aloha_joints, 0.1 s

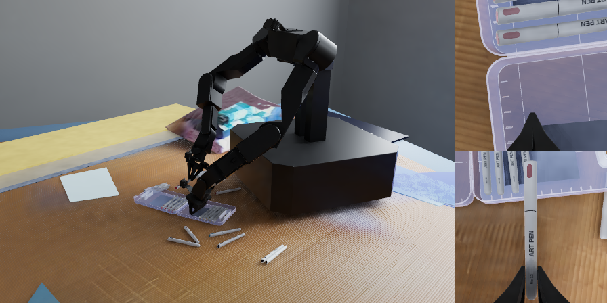R joints -46 28 111 -69 -73 -20 7, 417 -140 64, 47 29 -84, 62 -78 7, 11. L joints 33 -4 -32 25 -4 -30 -20, 483 96 15, 30 -31 -90, -79 -61 -6, 0. Camera 908 1682 881, -32 -88 -34, -94 35 0
[0.571, -0.071, -0.563, 0.445, -0.077, -0.517, -0.357, 0.00, -0.805, 0.483, 1.929, -1.209, -1.280, -0.355, 0.125, 0.11]

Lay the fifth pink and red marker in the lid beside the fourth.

[0.569, -0.066, -0.560, 0.435, -0.074, -0.516, -0.383, 0.00, -0.855, 0.444, 1.937, -1.123, -1.267, -0.316, 0.156, 0.00]
